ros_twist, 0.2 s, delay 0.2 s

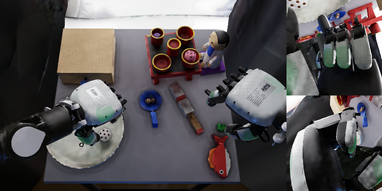R 364 -173 129, -20 69 -69, -76 -55 -33, 51, tips 36 108 76, 38 32 83, 11 74 12, 24 73 -4, 37 72 -19. L 358 89 51, -37 -45 -81, 77 -64 1, 41, tips 49 -107 61, 49 -41 65, 29 -76 1, 46 -71 -7, 57 -73 -27. Camera 149 0 702, 41 0 -91, 0 -100 0

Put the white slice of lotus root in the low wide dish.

right_twist: {linear: {x: 0.000, y: 0.000, z: 0.000}, angular: {x: 0.00, y: 0.00, z: 0.00}}
right_gripper: {position: 0.055}
right_thumb: {thumb_x: 0.000, thumb_y: 0.000, thumb_z: 0.000}
right_index: {index_x: 0.000, index_y: 0.000, index_z: 0.000}
right_middle: {middle_x: 0.000, middle_y: 0.000, middle_z: 0.000}
right_ring: {ring_x: 0.000, ring_y: 0.000, ring_z: 0.000}
right_little: {little_x: 0.000, little_y: 0.000, little_z: 0.000}
left_twist: {linear: {x: -0.009, y: 0.001, z: -0.005}, angular: {x: 0.00, y: 0.00, z: 0.00}}
left_gripper: {position: 0.046}
left_thumb: {thumb_x: 0.000, thumb_y: 0.000, thumb_z: 0.000}
left_index: {index_x: 0.000, index_y: 0.000, index_z: 0.000}
left_middle: {middle_x: 0.000, middle_y: 0.000, middle_z: 0.000}
left_ring: {ring_x: 0.000, ring_y: 0.000, ring_z: 0.000}
left_little: {little_x: 0.000, little_y: 0.000, little_z: 0.000}
